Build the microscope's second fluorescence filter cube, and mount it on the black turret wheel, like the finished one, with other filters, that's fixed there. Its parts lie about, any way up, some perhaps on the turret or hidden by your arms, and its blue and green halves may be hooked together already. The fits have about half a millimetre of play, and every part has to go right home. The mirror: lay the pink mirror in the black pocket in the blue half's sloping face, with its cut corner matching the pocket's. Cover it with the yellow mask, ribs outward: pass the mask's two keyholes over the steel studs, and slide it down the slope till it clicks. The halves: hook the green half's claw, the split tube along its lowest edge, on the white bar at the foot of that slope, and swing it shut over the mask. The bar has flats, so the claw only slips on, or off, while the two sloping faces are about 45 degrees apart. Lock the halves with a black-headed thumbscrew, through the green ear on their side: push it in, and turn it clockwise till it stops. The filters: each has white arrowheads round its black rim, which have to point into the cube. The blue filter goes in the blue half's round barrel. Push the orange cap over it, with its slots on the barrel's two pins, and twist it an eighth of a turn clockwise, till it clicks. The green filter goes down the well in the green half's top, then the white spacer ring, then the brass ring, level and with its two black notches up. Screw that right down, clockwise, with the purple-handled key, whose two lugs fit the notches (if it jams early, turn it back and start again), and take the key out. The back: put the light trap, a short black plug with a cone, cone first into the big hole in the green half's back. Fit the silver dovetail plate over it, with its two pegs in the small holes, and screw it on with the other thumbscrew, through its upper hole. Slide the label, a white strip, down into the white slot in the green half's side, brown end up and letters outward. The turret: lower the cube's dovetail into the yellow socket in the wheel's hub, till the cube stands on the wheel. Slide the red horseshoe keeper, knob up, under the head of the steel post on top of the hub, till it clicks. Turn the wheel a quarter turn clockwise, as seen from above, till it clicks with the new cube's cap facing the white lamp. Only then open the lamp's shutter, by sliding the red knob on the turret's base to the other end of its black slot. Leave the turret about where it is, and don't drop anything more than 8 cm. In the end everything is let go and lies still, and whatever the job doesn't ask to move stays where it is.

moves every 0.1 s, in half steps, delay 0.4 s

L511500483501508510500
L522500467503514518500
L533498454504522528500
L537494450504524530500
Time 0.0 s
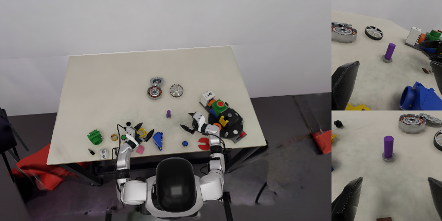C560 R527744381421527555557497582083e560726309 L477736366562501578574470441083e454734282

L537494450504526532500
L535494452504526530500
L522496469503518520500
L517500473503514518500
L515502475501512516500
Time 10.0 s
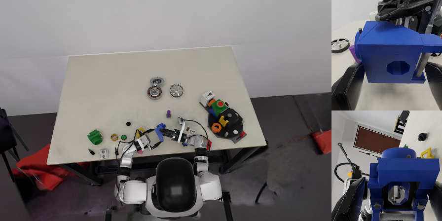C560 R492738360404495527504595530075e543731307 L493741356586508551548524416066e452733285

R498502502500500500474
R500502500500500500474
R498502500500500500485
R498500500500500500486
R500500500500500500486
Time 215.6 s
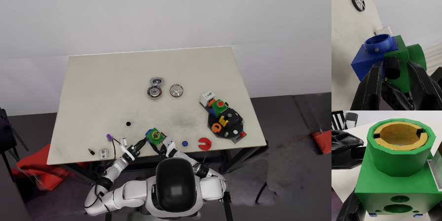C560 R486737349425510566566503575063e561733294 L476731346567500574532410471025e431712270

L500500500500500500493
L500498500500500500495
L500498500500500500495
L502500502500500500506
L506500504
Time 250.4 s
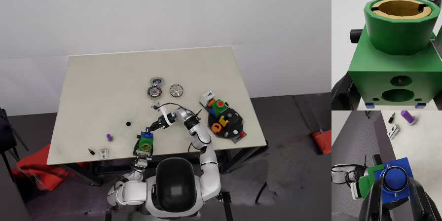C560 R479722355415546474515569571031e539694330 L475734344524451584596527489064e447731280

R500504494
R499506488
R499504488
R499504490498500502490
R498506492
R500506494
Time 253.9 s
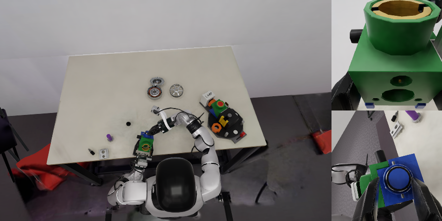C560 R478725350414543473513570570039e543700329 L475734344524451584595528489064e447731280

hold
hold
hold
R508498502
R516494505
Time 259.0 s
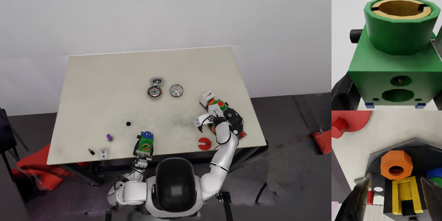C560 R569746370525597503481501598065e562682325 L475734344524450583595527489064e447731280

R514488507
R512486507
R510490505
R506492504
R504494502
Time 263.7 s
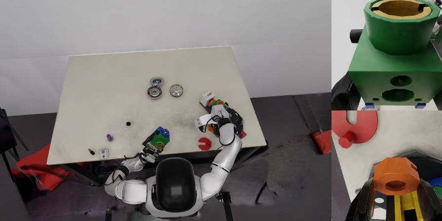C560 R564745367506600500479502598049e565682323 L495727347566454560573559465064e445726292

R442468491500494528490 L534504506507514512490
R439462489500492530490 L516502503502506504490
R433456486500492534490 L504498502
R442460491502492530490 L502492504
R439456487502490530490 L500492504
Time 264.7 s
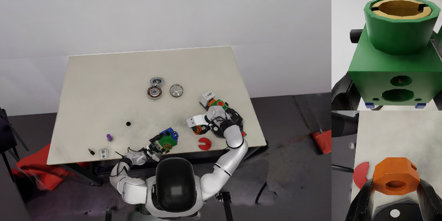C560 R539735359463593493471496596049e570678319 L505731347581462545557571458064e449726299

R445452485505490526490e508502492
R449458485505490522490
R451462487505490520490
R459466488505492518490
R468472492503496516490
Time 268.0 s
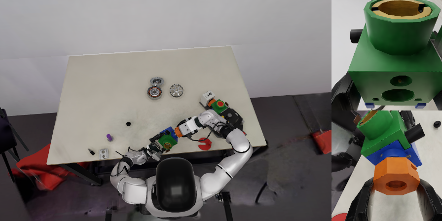C560 R516722350431573493452462579049e574679316 L505730348580461546558570459064e449726299

R500504498536476510490
R498504498536474508490
R496504498536476508490
R498506498522484505490
R500504496510492503490
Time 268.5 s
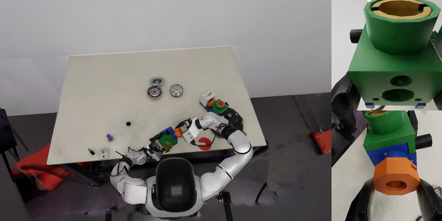C560 R516723350427568500443439556049e575682316 L505730348580461546558570459064e449726299

hold
R502504498
R502504496
R502504496
hold
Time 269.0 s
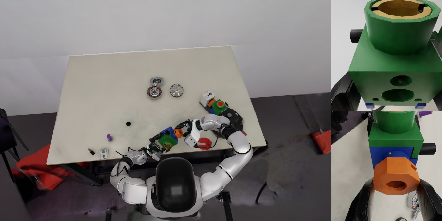C560 R515723350424565502441430540049e575683316 L505730348580461546558570459064e449726299

hold
hold
hold
R496500500
R492500502498500498490
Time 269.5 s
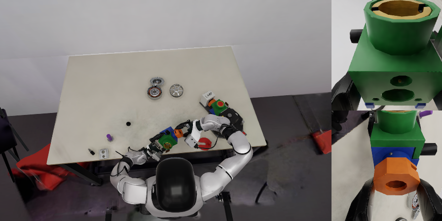C560 R516723349424565502441430540049e575683316 L505730348580461546558570459064e449726299

R488504501
R488504499
R488504499
R490506499
R494506500
R496504500
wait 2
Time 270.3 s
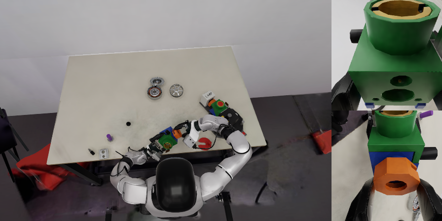C560 R513724349425566501440431540049e575683316 L505730348580461546558570459064e449726299

hold
R494506498
R492508498
R492508498
R496506498
R498504500
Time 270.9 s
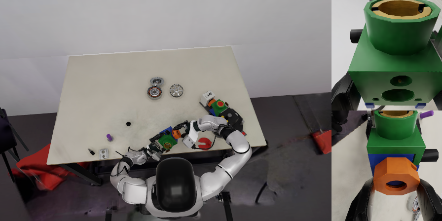C560 R513725349425566501440431540049e575684317 L505730348580461546558570459064e449726299

hold
hold
R498502498
hold
hold
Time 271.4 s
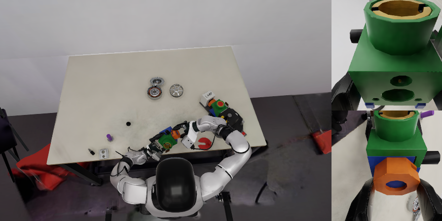C560 R512725349425566502440431540049e574683317 L505730348580461546558570459064e449726299

hold
R498502498488508497490
R498504498476514493490
R498502498468520490490
R500502500464526490490
R498502498464526492490
R498500496466522492490
R498500498466522492490
R498500498466522492490
R500498498466522490490
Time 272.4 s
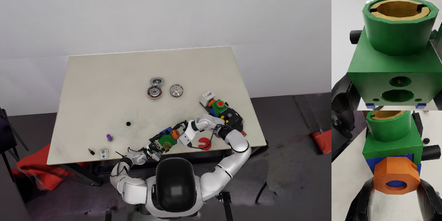C560 R512726349429571499443445561049e573682318 L505731348580461546558570459064e449726299

R500498498466522490490
R500498498466522490490
R498498498466522492490
R498498498466522492490
R498498498466522490490
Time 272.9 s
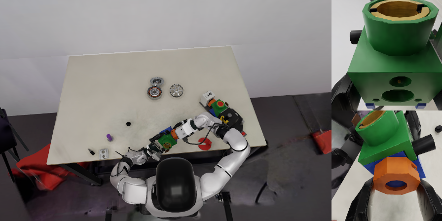C560 R512726349434575492452466581049e572680319 L505731348580461546558570459064e449726299

R498498500478514495490
R498498500490508497490
R500500500494506500490
hold
hold
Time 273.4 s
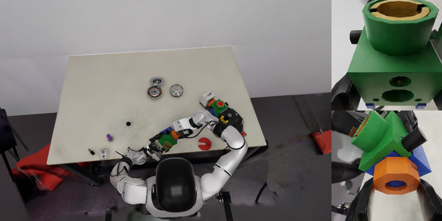C560 R512726349437576485463488592050e569679320 L504730348579460546559570459064e449726299

hold
hold
hold
hold
R500502500498502500514
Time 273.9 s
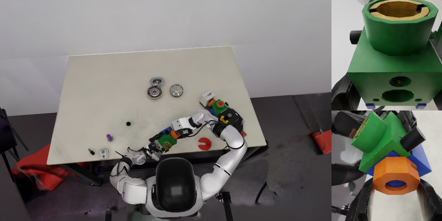C560 R512725349437576484464489593050e569678320 L504730348579460546559570459064e449726299

R500502500498502500510
R500500500500500500506
R500496504 L494502500
R500496504 L494502500
R500496504 L496502500
R500496502 L496502500
L496502502
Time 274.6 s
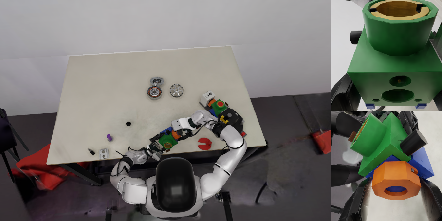C560 R512726349438576483465492593059e569679321 L505730348580460545558570459064e449726300

L496504500
L496504502
hold
hold
hold
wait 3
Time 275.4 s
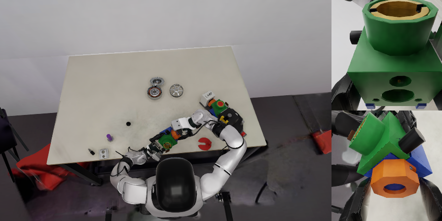C560 R512726349437576484465491593059e568679321 L505730348580460545558570459064e449726299

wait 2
L494476496506502498490
L488454491510502495490
L475422483513502489490
L465406476513504485490
L461434484494508492490
L464468492476512499490
L472506506462512506490
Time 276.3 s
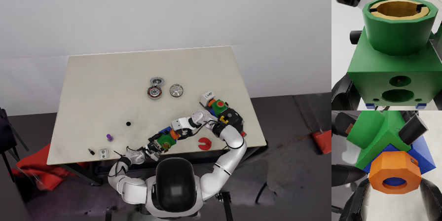C560 R512726349437576484465491593059e569678321 L502725346580458543558571461064e445723298

L479518515458512508490
L491514512472508502490
L489520513474504505490
L491520514476506505490
L491518516476506507490
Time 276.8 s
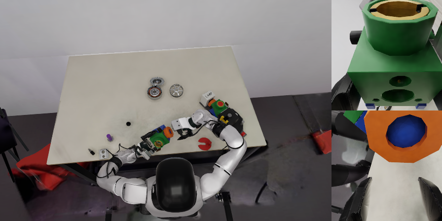C560 R512726349437576484465491593059e569678321 L495718345584465542554566447064e437716297

L491514514482502505490
L489512509482504505490
L489510509482504505490
L487508513480504505490
L487508511480504505490
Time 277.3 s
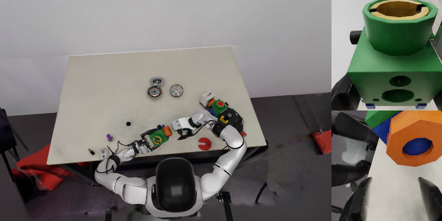C560 R512726349437576484465491593059e569678321 L494722348587475544549558435064e436712299

L492504508486504503490
L494502504494502502490
hold
L498496502
L498496502
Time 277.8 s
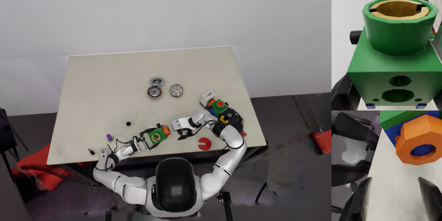C560 R512726349437576484465491593059e569678321 L493725350589485544545550426064e435709300

L498496502
L498496502
L498496502
L498496500
hold
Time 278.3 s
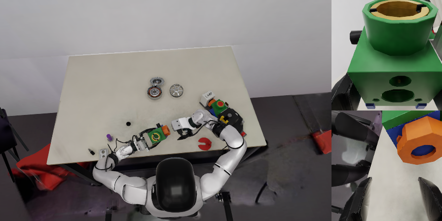C560 R512726349437576484465491593059e569678321 L492725350589487543544549424064e435709300

hold
R508492502
R516484503
R524474507
R526468507
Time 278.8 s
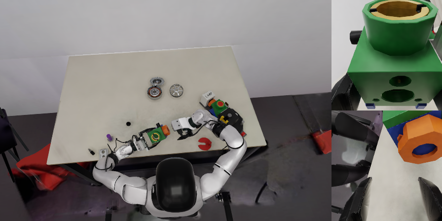C560 R512726349437576484465491593059e569678320 L492725350589486543544549425064e435709301

R506462508512498503516
R486458505522494503516
R472462502530488506510
R470466504532486506500
R470482504532486506500
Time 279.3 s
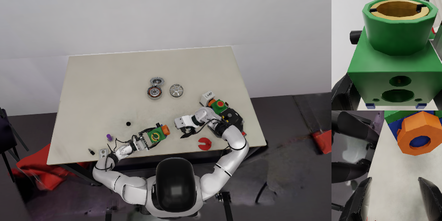C560 R516720350437576485465489593065e570676319 L492725350589486543544549425064e435708301

R470492504530488506500
R478502501524492503500
R482506501518494503500
R484508501516494503500
R484510501514494503500
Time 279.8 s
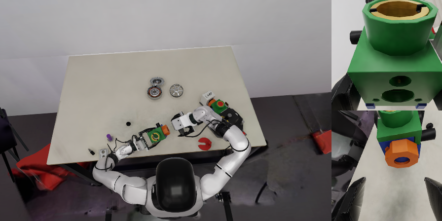C560 R509714351434575497458467585075e570674318 L492725350589486543544549425064e435708300

R484512501514494503500
R484512499514494503500
R490508499508496502500
R496506498
R498504500
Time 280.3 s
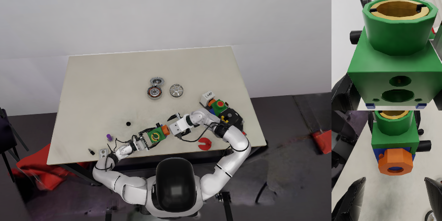C560 R506715351432574503456456578075e570674318 L492725350589486543544549425064e435708300

R500504500
R500504500
R500504502
hold
hold
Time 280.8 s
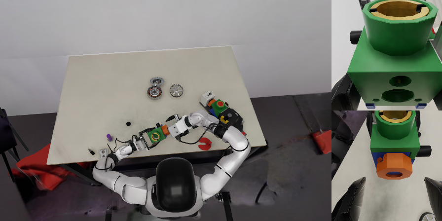C560 R504715351431573505455453576075e570674318 L492725350589486543544549425064e435708300

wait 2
R492510502500498502500
R482520501
R474528501
R474526503
R480526503
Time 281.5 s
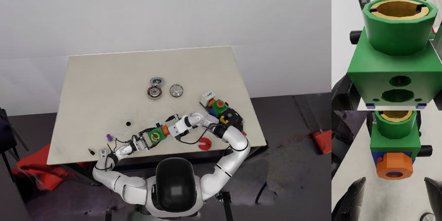C560 R504716351431573504455453576075e569675319 L492725350589486543544549425064e435708300

R488520503
R492518504
R492516504
R492516504
R494514504
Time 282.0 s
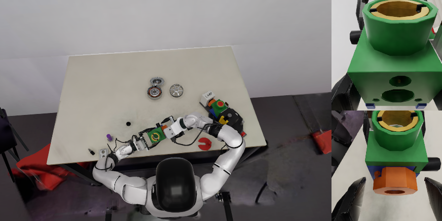C560 R498721351430572503454452575075e566677322 L492725350589486543544549425064e435708300

R494516502
R492516502
R496512502
R500508502
R502504502
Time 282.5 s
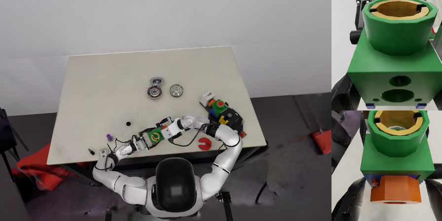C560 R496723352430571503454452575075e565678323 L492725350589486543544549425064e435708300

R502504500498500498474
R502504500498500498474
R504502500498500500485
R502502500500502500487
R502502500500502500486
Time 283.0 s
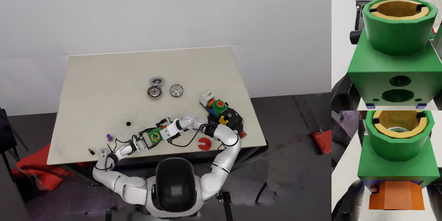C560 R495725352430572504454452575065e564679324 L492725350589486543544549425064e435708300

R502502500500502500486
hold
hold
hold
hold
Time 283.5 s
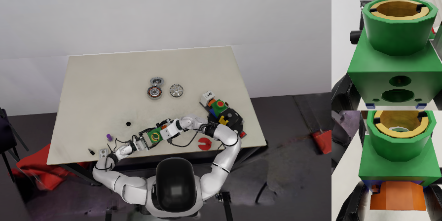C560 R495725351430572503454452575063e564679324 L492725350589487543544549425064e435708300

L500498500500500498514
L500498500500500498511
L500502502498500500508
R492486498502496504490 L500514506496498504500
R492488498502496504490 L500514504496498504500
R492488498502496504490 L500512504496498504500
R492490498 L498510502
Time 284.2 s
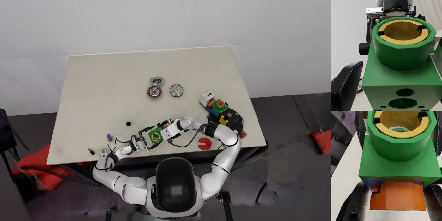C560 R496727352432573504455454577063e564679324 L492723349589483542544549425074e435709301

R496494500 L498506500
R498496502
R498496502
hold
hold
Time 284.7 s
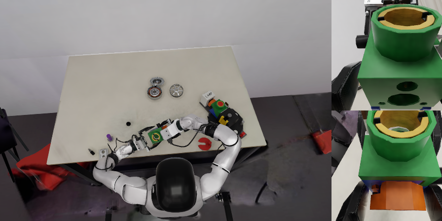C560 R496726351431572503454453576063e564679324 L492724350589485543545548425074e435709301

hold
L492502496
L484504491
L475504487
L471506484
L465506482
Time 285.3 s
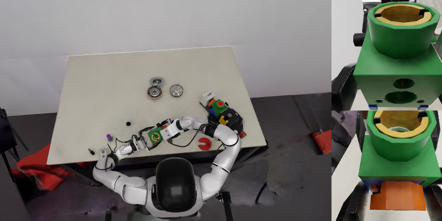C560 R495725352431572503454453575063e564679324 L492724350589485543544549425074e435709300

L463506480
L459506478
L457508478
L451506481496492502500
L443504485492482504500e478488455
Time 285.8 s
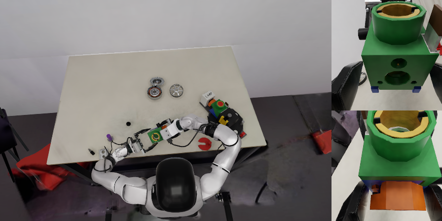C560 R495725352431572503455453575063e564679324 L485726347589486543544549425074e434708298

L444508497488472505460e475482449
L455510512486466505460
L467514526486462507461
L470522528482462507480
L474528529480460507492
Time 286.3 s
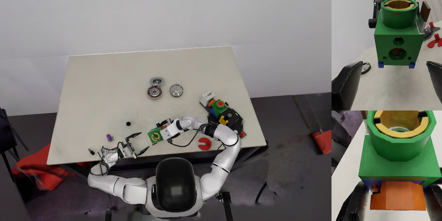C560 R495725352431572503455453575063e564679324 L473728343585490552551545427061e431707292

L472528529480460507500
L475530527480460507500
L475530527480460507500
L475530525480460507500
L473530525480460507500
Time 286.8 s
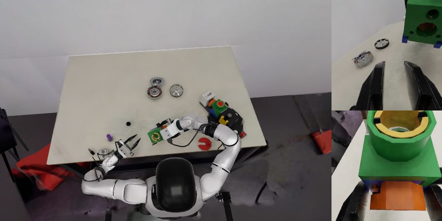C560 R495725352431572503455453575063e564679324 L466731349567500574567541438022e428702287

L471528524480458507500
L471530524478458507500
L471530524478458507500
L471530524478460507500
L471530524478460507500
